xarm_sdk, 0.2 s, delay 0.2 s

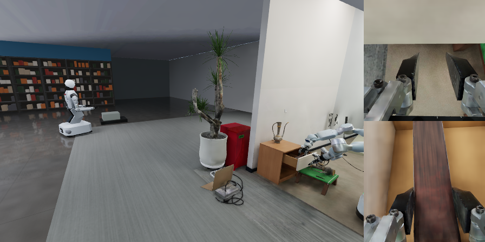R 591 133 363, 2 70 -71, 100 -4 0, 40. L 461 198 352, 65 -3 -76, -5 -100 0, 30. Camera -285 2298 1271, 83 -50 -24, -51 -86 0
right.set_servo_cartesian([591.5, 132.9, 362.9, -179.7, -44.4, 87.7])
right.set_gripper_position(334)
left.set_servo_cartesian([461.1, 198.5, 351.5, 179.7, -40.7, -2.5])
left.set_gripper_position(249)

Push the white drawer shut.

right.set_servo_cartesian([591.5, 133.0, 456.7, -180.2, -44.9, 88.3])
right.set_gripper_position(0)
left.set_servo_cartesian([477.3, 233.8, 370.2, 179.8, -41.8, -3.0])
left.set_gripper_position(251)
